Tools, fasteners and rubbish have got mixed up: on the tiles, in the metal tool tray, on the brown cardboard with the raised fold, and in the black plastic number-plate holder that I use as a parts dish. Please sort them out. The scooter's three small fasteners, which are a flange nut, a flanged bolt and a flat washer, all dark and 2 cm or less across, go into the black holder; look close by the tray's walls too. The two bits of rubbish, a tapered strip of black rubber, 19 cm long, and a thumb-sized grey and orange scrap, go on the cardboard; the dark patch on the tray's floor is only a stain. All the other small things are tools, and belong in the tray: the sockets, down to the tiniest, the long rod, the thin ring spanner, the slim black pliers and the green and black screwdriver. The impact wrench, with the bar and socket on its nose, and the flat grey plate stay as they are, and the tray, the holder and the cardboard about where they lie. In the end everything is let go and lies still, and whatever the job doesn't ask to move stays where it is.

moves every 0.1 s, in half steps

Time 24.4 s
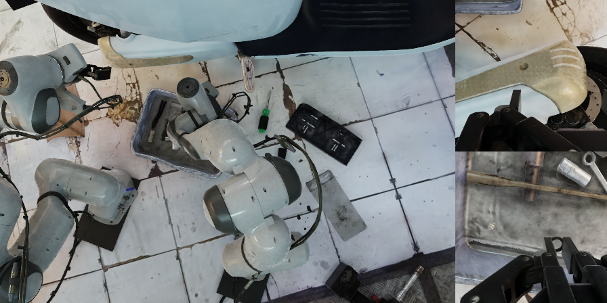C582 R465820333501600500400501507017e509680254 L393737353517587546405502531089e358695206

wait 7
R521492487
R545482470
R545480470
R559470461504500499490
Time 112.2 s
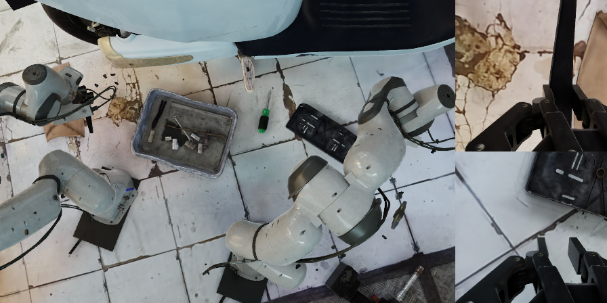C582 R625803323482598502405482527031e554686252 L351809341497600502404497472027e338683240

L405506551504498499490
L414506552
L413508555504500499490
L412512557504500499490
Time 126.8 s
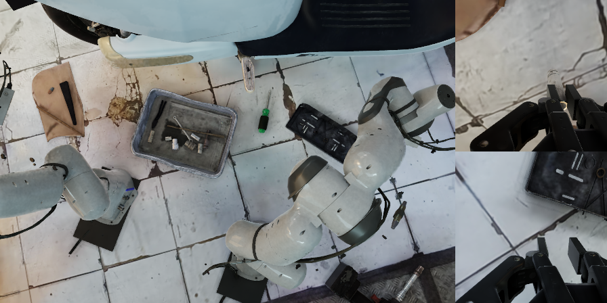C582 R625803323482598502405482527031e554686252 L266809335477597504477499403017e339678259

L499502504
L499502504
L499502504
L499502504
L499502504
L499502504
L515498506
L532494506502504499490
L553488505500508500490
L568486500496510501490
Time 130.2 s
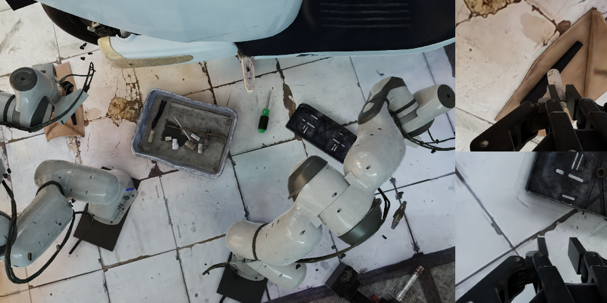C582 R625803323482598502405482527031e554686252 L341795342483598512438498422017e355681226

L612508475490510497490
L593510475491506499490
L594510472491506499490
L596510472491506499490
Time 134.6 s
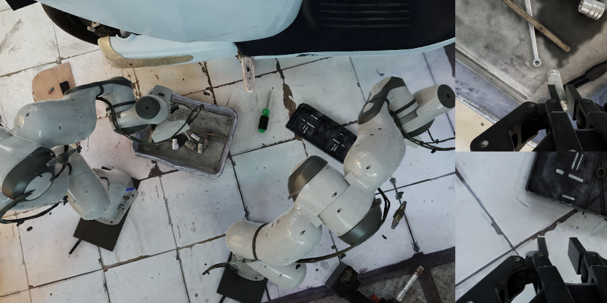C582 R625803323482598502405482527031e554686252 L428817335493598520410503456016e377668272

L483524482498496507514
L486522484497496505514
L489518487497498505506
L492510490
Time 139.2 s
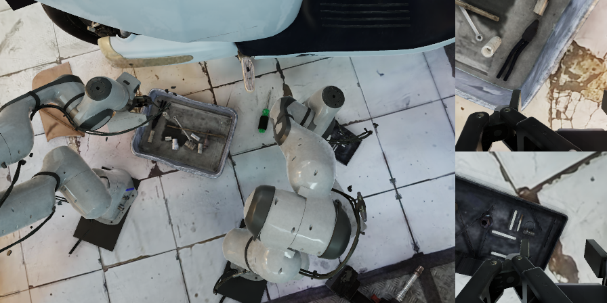C582 R559813327491600504403490524064e530673241 L403803338500599513402502481089e342678250

R418502500502498493500 L494498506e487506506
R435500501503498495500 L494498506e485506507
R432500504503498495500 L497496505
R432500506 L504496505
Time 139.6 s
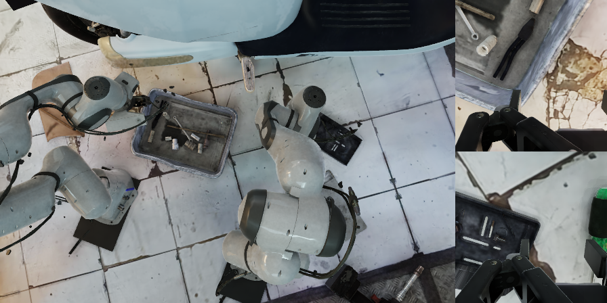C582 R547815328492600504403492523064e528673240 L402803339500599513402502481089e340678250

R429500507501498496500 L506496504
R435500507 L505498503
R444498509
R456498508501498496500
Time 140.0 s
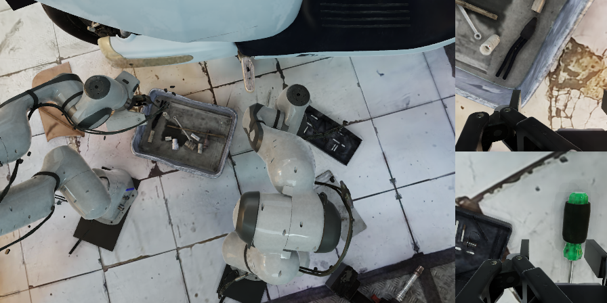C582 R537815329493600504403493523064e526673241 L403802339500599513402502482089e340679250

R465498508 Le488504508
R469500508 Le486506509
R475500508
R479500507
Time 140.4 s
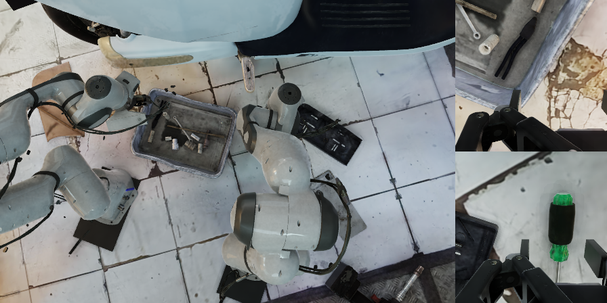C582 R532815330494600504403493523064e524673241 L403802339499599513402502481089e338679251

R482502508
R482502508
R482504508
R486504509
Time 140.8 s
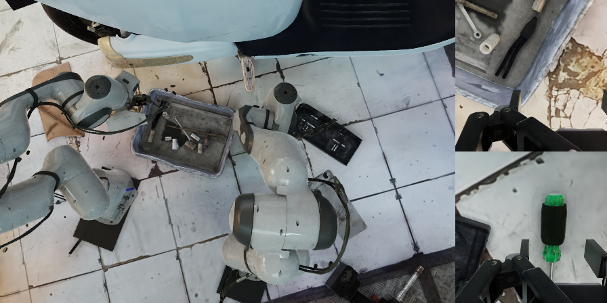C582 R529815330494600504403493523064e524673241 L403802339499599513402502481089e338679251

R492504507 Le487506504
R498504507 Le489506504
R500504506
R500504506
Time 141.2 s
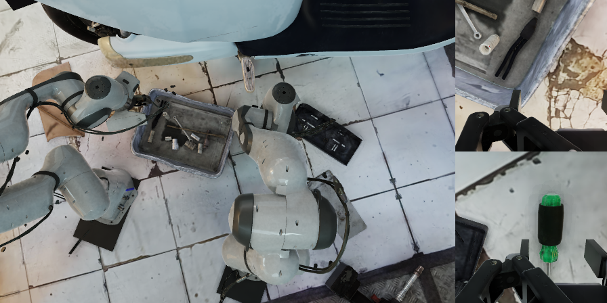C582 R529815330494600504403493523064e524673241 L403802339499599513402502481089e337680251

R500504506
R499504504
R499504504
R499502504
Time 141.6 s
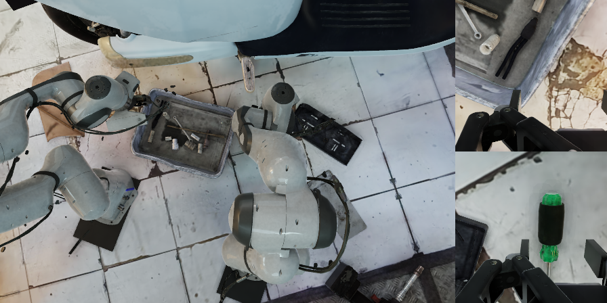C582 R529816331495600504403494522064e524673241 L403802339499599513402502481089e336680251

hold
hold
hold
hold
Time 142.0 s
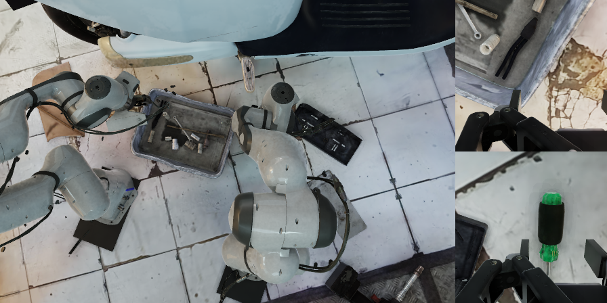C582 R529816331495600504403494522064e524673242 L403802339499599513402502481089e336680251

hold
hold
hold
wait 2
R499528498500496500490
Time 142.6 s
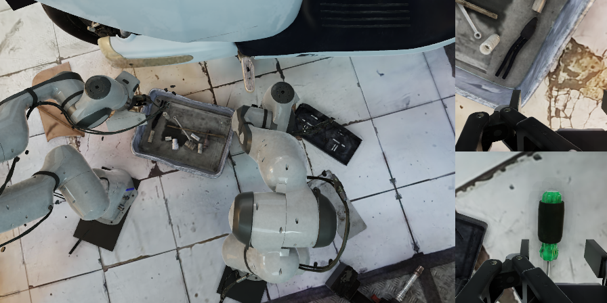C582 R529816331495600504403494522062e524673242 L403802339499599513402502481089e336680251

R497554499499494498490
R498562501499494498493
R498560501
R499550503
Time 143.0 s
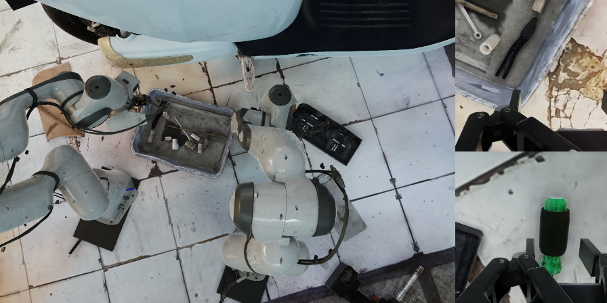C582 R528822331496600503402495521054e524675247 L403802339499599513402502481089e336680251

R500538506
R501530508
R500528506
R500528506
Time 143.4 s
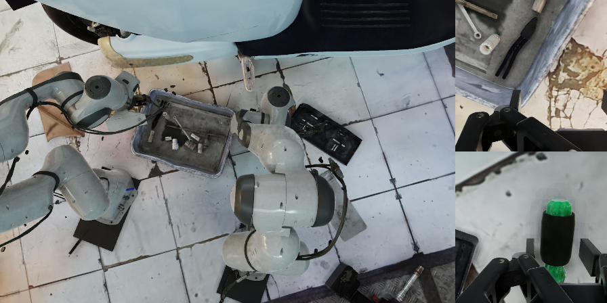C582 R528828331496600503402495521054e524678252 L403802339499599513402502481089e336680251

R499526504
R501518504
R501510504
R502504506
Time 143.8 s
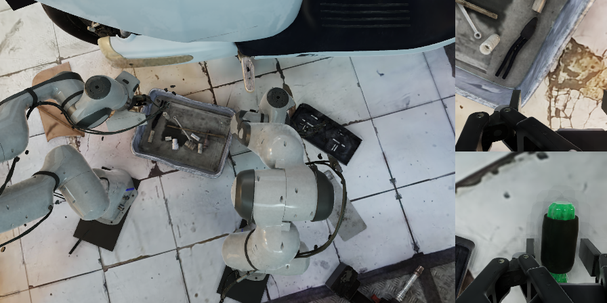C582 R528831331496600503402495521054e525679254 L403802339499599513402502481089e336680251

R501500504
R501500504504498501460
R503500501503498501460
R502500499503498501460
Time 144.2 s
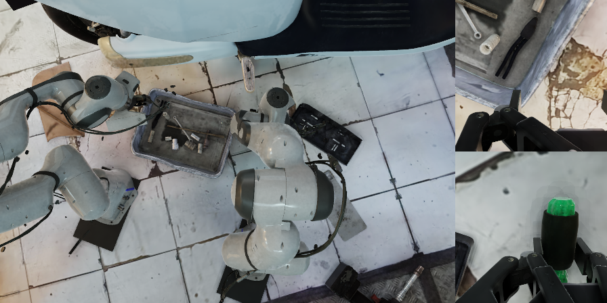C582 R528831332496600504402495520040e525679255 L403802339499599513402502481089e336680251

R501500496501498502460
R501500496501498502463
R501500496501498502463
R501500496501500502463
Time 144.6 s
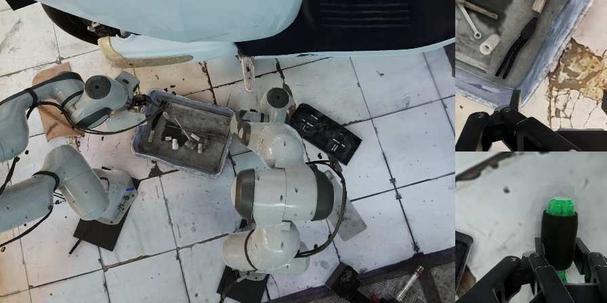C582 R528831332496600504402495519036e525679255 L403802339499599513402502481089e336680251

R501500496
R501500496
R501500496
R501500496
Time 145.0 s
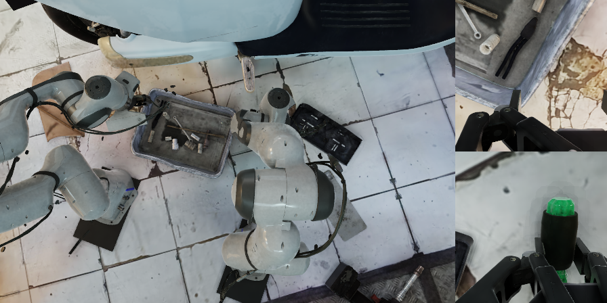C582 R528831332495600504402494519036e525679254 L403802339499599513402502481089e336680251

R503482495
R503464495
R500434487500494500490
R498404482503488501490
R497412480503488501490
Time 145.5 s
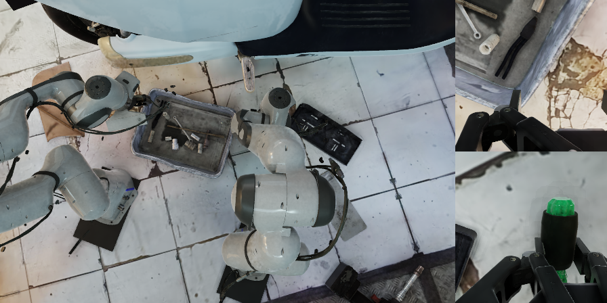C582 R528826332495600506402494516036e525677251 L403802339499599513402502481089e336680252

R498430482500492500490
R498456482
R497474486
R497484491
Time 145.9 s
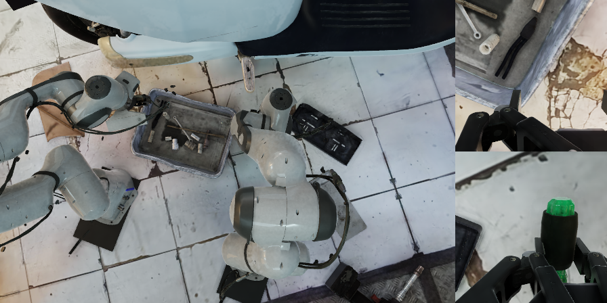C582 R528821330495600506401494514036e524674245 L403802339499599513402502481089e336680252

R498484494
R499484498
R500486500
R501490502
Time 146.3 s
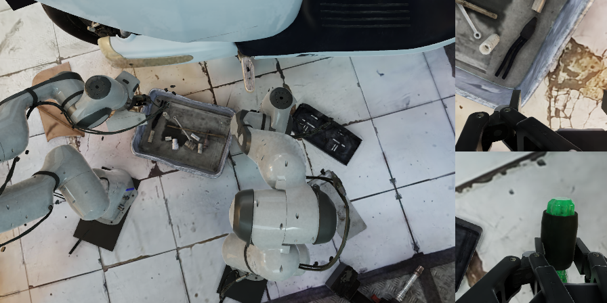C582 R527819329494600505401494514036e524674243 L403802339499599513402502481089e336680252

R503496501
hold
R503504501
R503504501
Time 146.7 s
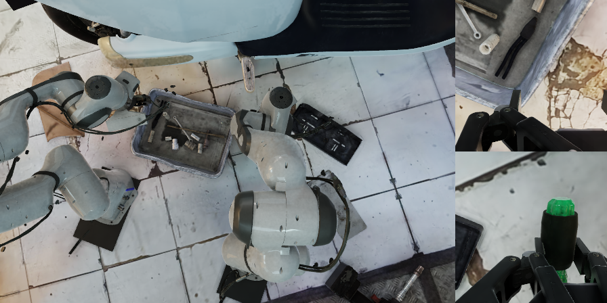C582 R527818329495600505401494513036e524673242 L403802339499599513402502481089e336680252

R503504501
R501504502
R501504502
R501504502
R501504502
R501504502
R494496489503492501490
R485486475506480500490
R468476460508464499490
R453464448512454498490
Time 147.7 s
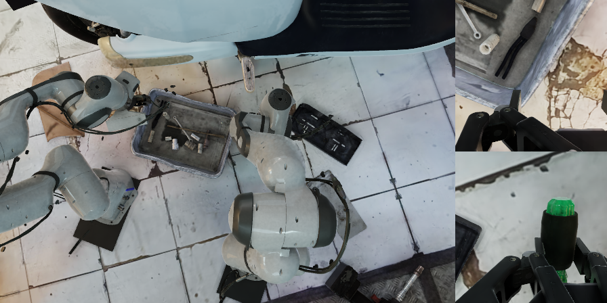C582 R527819328495600504400494507036e524673242 L403802339499599513402502481089e336680252

R438456447516448497490
R427452447516444497490
R419454456515444495490
R414456464515444493490
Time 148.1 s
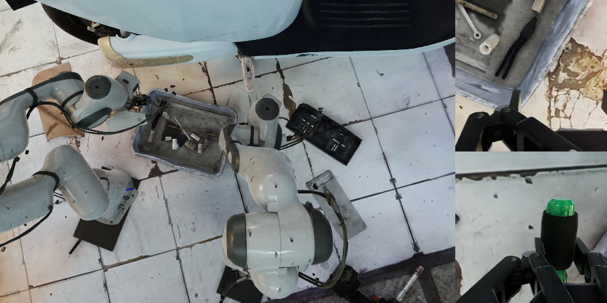C582 R516814321495600507403497478036e520670232 L403802339499599513402502481089e336680252

R409460476515442493490
R409464487514442491490
R408470495511442490490
R406474504509442489490
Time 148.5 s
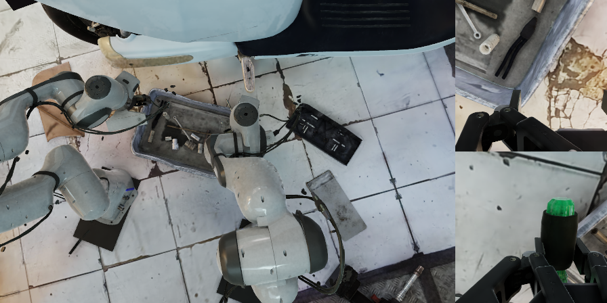C582 R502810319497599510412502452036e517669226 L403802339499599513402502481089e336680252

R405480511509442489490
R403484520506442487490
R429488520504458492490
R428496524502458493490
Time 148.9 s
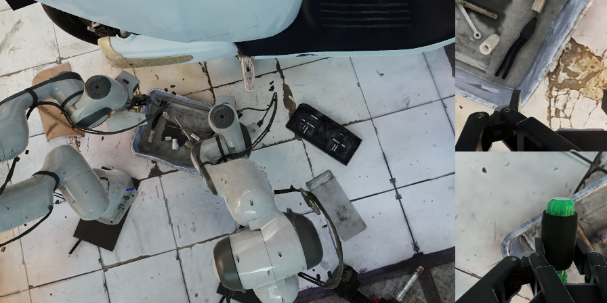C582 R491808320501599513425509434036e515669226 L403802339499599513402502481089e336680252

R424504530501454491490
R435506526500462494490
R424512530498460494490
R417516535497456492490
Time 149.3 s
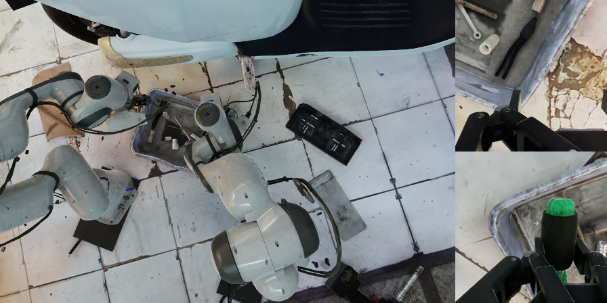C582 R481808323503599514441513421036e514670231 L403802339499599513402502481089e336680252

R429514533498462494490
R423528535498462494490
R422540537498460494490
R427542535498464494490
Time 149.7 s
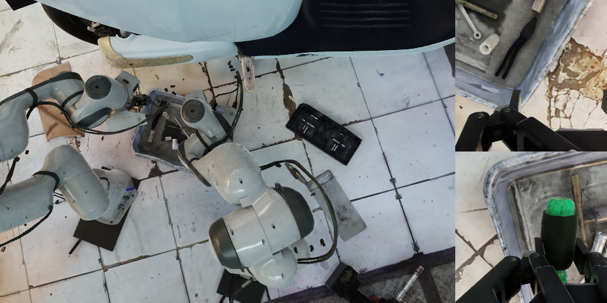C582 R473810326505599515454516412036e513672237 L403802339499599513402502481089e336680252

R439556533497472497490
R455562528497480499490
R466564524498488501490
R474552522501492502490
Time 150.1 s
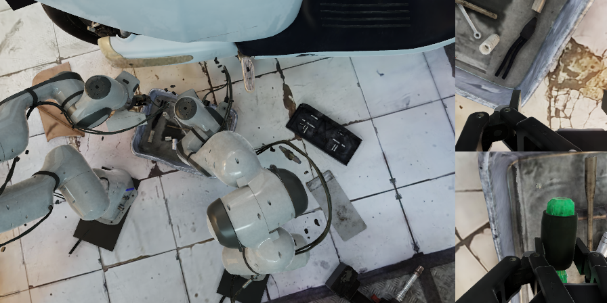C582 R468819330506599514466515407036e511677248 L403802339499599513402502481089e336680252

R475544519
R476536517
R477530514
R479526511
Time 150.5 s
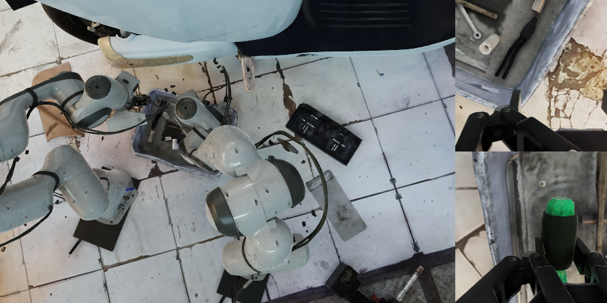C582 R468824331506599514468515407036e510679253 L403802339499599513402502481089e336680252

R479520511
R480520511
R480520511
R480522509
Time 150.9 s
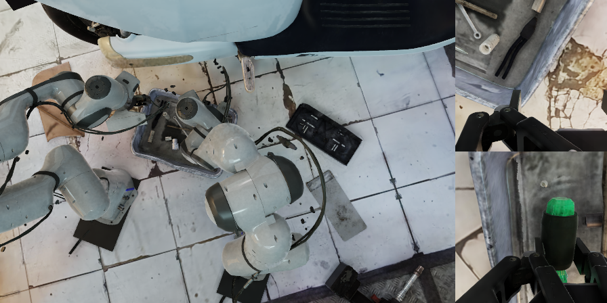C582 R468827332506599514468515407036e510681255 L403802339499599513402502481089e336680252

R480518509
R477512508
R477506508
R479504507
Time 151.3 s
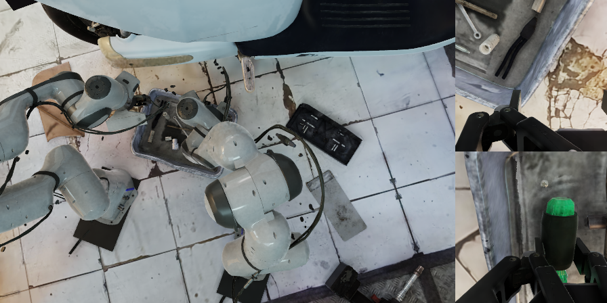C582 R468829332506599513468515407036e509682257 L403802339499599513402502481089e336680252

R479502507
R480502505504500505514
R482502504501500504513
R488502502501500502513
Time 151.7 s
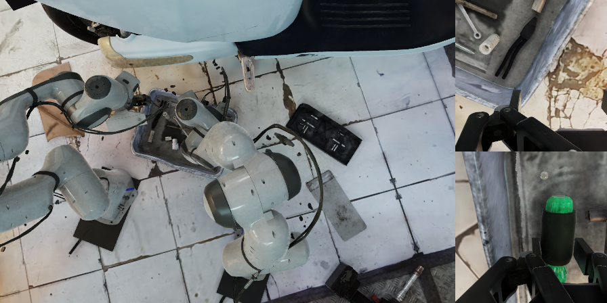C582 R466829332505599515468516407046e509682257 L403802339499599513402502481089e336680252

R494502502501500502507
hold
R501502497
R503502497
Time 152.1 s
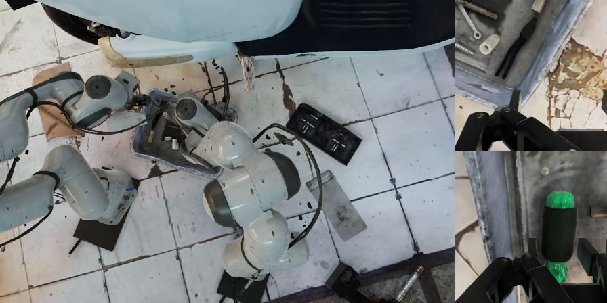C582 R465829333504599515467516407050e508682257 L403802339499599513402502481089e336680252

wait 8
R501480496
R499462492
R499436490
R501414485
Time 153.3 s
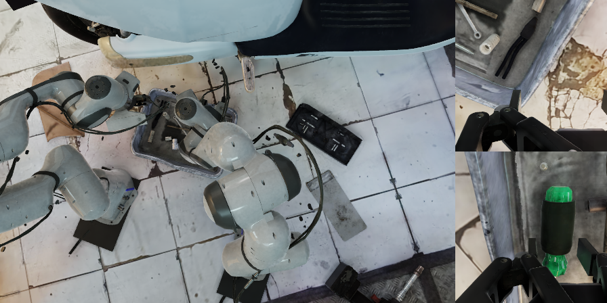C582 R464826333503599516466516407050e509681255 L403802339499599513402502481089e336680252

R508396485
R514388487494498496500
R518384492492496496539
R520382495492496496539
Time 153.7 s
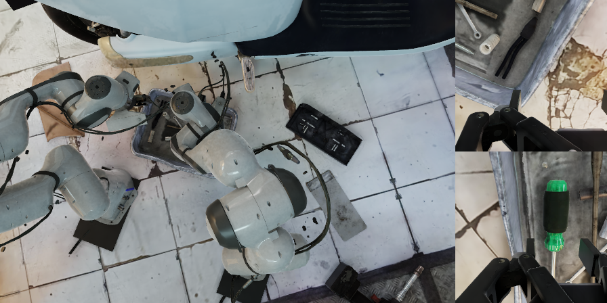C582 R464812333502599514465514408058e510676246 L403802339499599513402502481089e336680252

R518414496494496496535
R513444494495496497526
R508474491495496497517
R505490490493494498507
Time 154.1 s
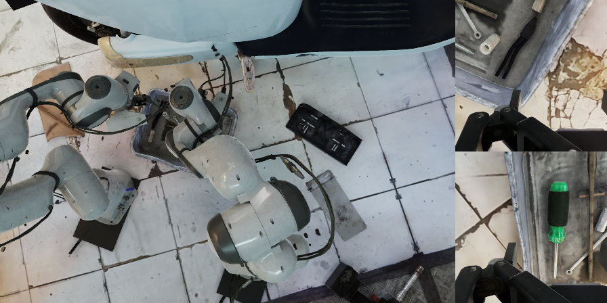C582 R465804334503599514465515408089e511673240 L403802339499599513402502481089e336680252

R505494490495494497500
R504494492496496499500
R503492495
R503492497
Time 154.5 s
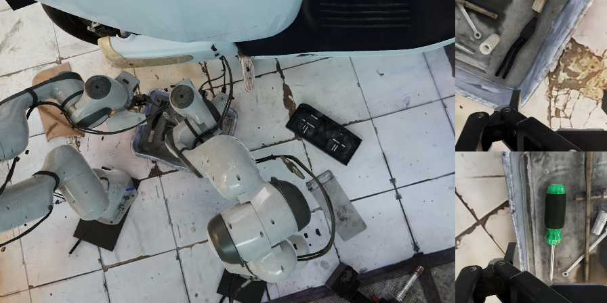C582 R465804333503599512466513407088e512673240 L403802339499599513402502481089e336680252

R502492499
R500492500
R500496500
hold
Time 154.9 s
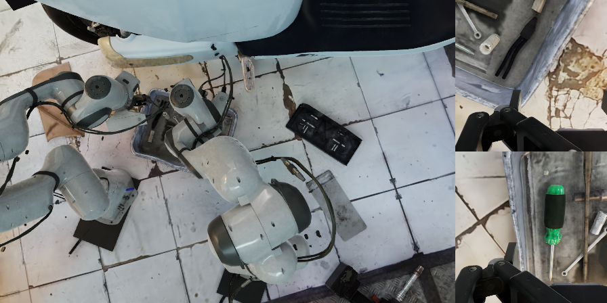C582 R466803333503599512467513407088e512673239 L403802339499599513402502481089e336680252

hold
hold
hold
hold
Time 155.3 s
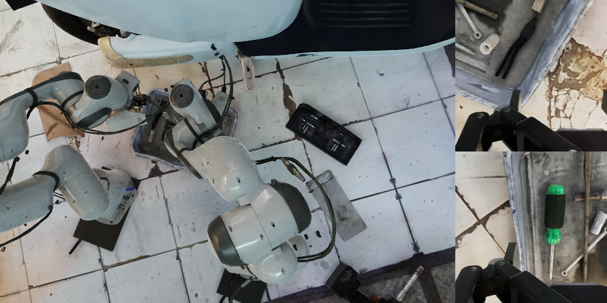C582 R466803333503599513467513407088e512673239 L403802339499599513402502481089e336680252

hold
hold
hold
hold
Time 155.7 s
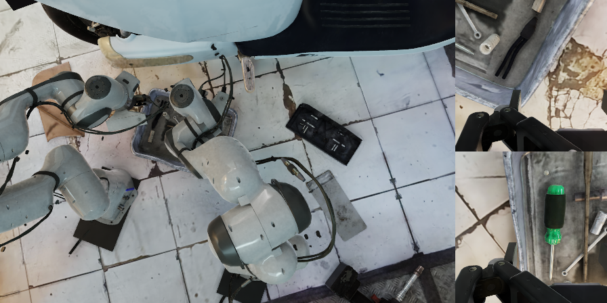C582 R466803333503599513467513407088e512673239 L403802339499599513402502481089e336680252

hold
hold
hold
hold
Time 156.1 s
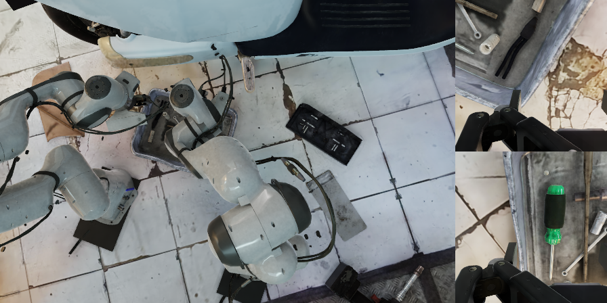C582 R466803333503599512467513407088e512673239 L403802339499599513402502481089e336680252

done
